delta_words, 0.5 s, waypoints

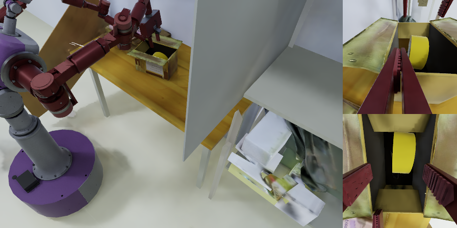R -97 855 1250, 16 98 -7, -44 0 -90, 67. L -176 892 1339, 87 31 -38, -41 1 -91, 0. Base. Camera 1062, 0 77 63, 100 0 0

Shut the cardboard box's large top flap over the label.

R left 11 up 9 near 5 tipaway 3 ccw 1 tipright 3 close 1 B500500500
